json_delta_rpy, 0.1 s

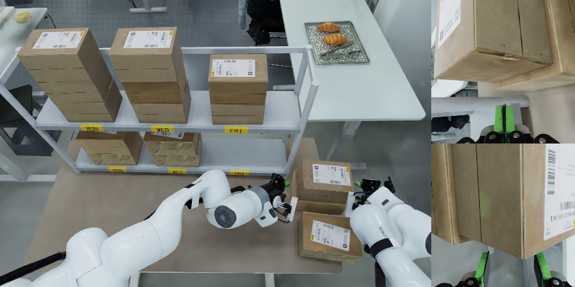R 431 -659 159, 71 13 -69, 70 -8 71, 46. L 464 -407 148, 55 -65 -53, -65 8 -76, 0. Camera -7 -210 1118, 56 6 -82, 2 -100 -6

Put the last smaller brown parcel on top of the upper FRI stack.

{"right": {"position": {"x": 1.3, "y": 7.6, "z": -1.9}}, "left": {"position": {"x": 1.3, "y": -4.4, "z": -1.3}}}
